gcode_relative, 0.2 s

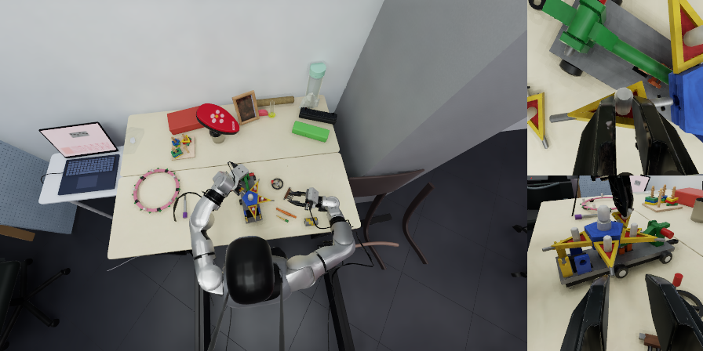R 287 -164 121, 28 95 -13, 96 -29 0, 27. L 367 56 101, 17 -25 -95, -76 -64 3, 12. Camera 45 -41 994, 38 -2 -93, -9 -100 -2

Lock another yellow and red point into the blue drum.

T1 G91 G1 X0.0 Y0.0 Z0.0 A0.0 B0.0 C0.0 S26.5
T2 G91 G1 X-3.3 Y-3.5 Z0.0 A-0.1 B0.1 C0.0 S0.0
